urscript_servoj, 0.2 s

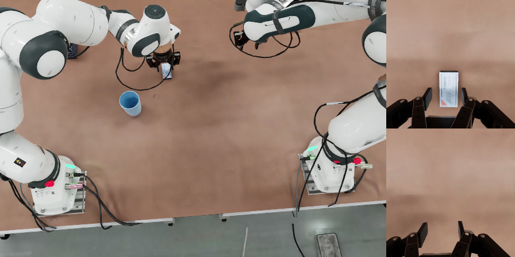R joints 15 6 15 -134 -2 140 30, 428 -263 143, -1 -1 -100, 5 -100 1, 58. L joints -37 34 -10 -112 10 144 -56, 427 84 33, 0 0 -100, 5 -100 0, 58. Camera -277 4 1184, 34 -2 -94, -8 -100 -1
servoj([0.2671, 0.1032, 0.2692, -2.3461, -0.0298, 2.4348, 0.5287]) # right
rq_move(88) # right
servoj([-0.6422, 0.5882, -0.1803, -1.9573, 0.1768, 2.5175, -0.9713]) # left
rq_move(88) # left

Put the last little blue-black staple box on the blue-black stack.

servoj([0.2586, 0.0942, 0.2793, -2.3521, -0.0307, 2.4362, 0.5278]) # right
rq_move(89) # right
servoj([-0.6467, 0.5918, -0.1747, -1.9500, 0.1804, 2.5118, -0.9739]) # left
rq_move(90) # left
